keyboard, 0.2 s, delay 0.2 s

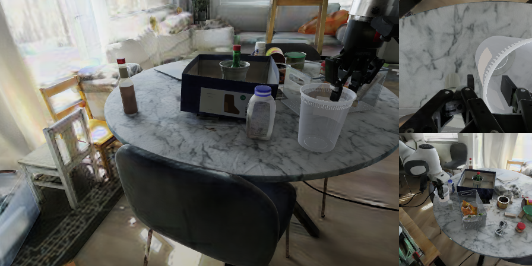R 326 239 551, -10 100 -3, -96 -10 -25, 40. Camera 358, -2 51 86, 100 3 0

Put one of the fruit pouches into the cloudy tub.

> d15 r31 w19 q1 x1
